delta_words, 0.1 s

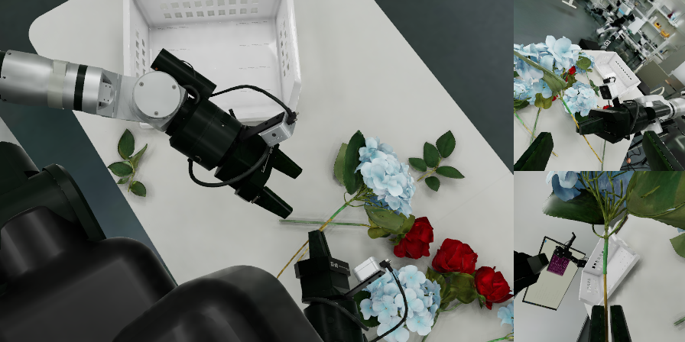R 101 956 133, -13 13 98, 51 86 -5, 3. L 45 841 193, 81 33 -48, -20 -60 -77, 86. Camera 1174, 0 97 26, 100 0 0

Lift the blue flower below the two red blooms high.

R right 25 up 35 near 24 tipaway 8 cw 2 tipleft 7 close 3
